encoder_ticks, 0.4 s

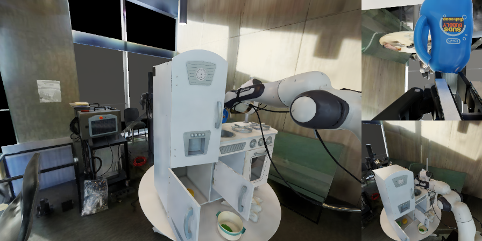R joints -13 35 -1 -72 17 168 -20, 890 -229 591, 87 -14 -48, 16 99 0, 24. Camera 44 492 747, 88 -40 -24, -41 -91 3
1897,2447,2038,1232,2243,3961,1821,24

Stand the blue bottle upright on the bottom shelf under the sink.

1831,2203,2083,989,2301,3833,1691,0
